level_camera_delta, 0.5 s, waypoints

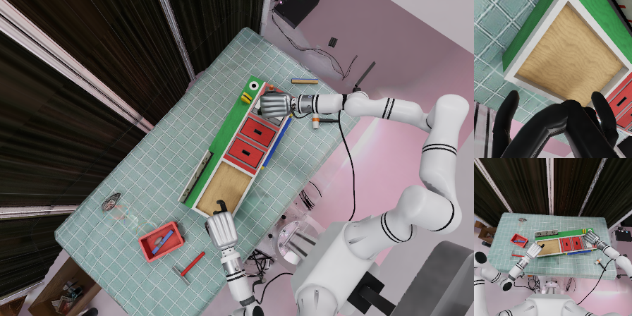R 111 978 338, -1 99 12, -98 2 -18, 35, tips -24 90 124, -43 117 151, -31 77 82, -45 76 74, -65 69 67. L -64 957 -53, 12 93 36, -18 -33 92, 83, tips 26 78 135, 43 149 147, 39 79 96, 49 70 65, 58 73 48. Camera 1123, -1 99 15, 100 1 0

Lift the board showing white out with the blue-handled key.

R500499498499465500465t500500500i500500500l500500500 L500500500500500500505t500500500r500500500
